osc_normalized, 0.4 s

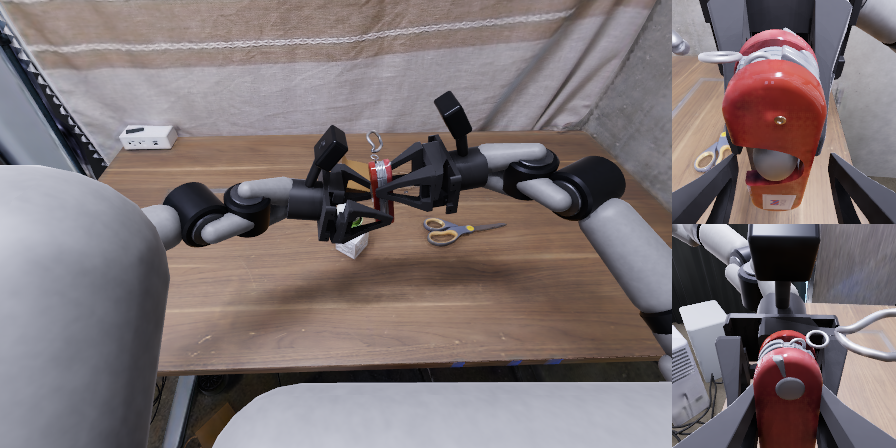R 426 -7 276, -8 98 -16, 100 8 1, 31. L 423 -7 237, 9 -98 -18, -100 -9 1, 57. Base. Camera 64 59 571, 69 0 -72, 0 -100 0

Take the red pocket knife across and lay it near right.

[0.010, -0.078, 0.047, 0.002, -0.010, 0.001, 0.59, -0.028, 0.225, 0.081, -0.048, -0.005, -0.018, -0.29, 0.000, 0.000, 0.000]
